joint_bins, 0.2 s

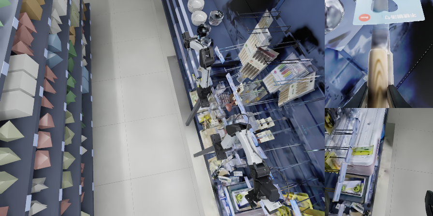R joints -88 72 75 -42 -6 -5, 29 -597 562, 12 -76 -64, -99 -16 0, 98. L joints 101 114 89 -37 65 -67, 64 696 463, 85 38 -38, 5 65 76, 19. Camera -482 -313 1570, 7 36 -93, 98 -18 0

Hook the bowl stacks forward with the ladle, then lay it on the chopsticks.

128 128 128 128 128 128 255 129 137 121 143 123 142 0
